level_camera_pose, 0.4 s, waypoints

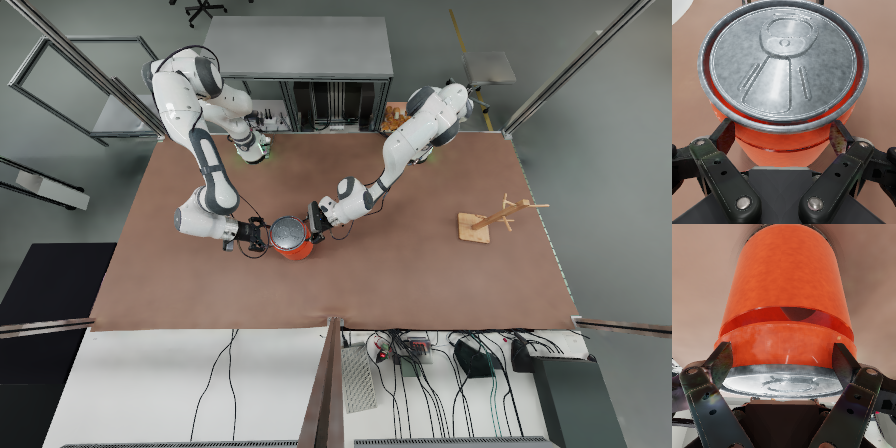R -302 851 246, 57 82 8, -17 2 99, 83. L -154 863 273, -75 65 -13, -18 -1 98, 84. Camera 1067, -1 94 34, 100 1 0
R424713311557582508483502599083 L461716318425565487482499598084

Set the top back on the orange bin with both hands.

R426717311556582510482500598084 L460715317425565486482500598084
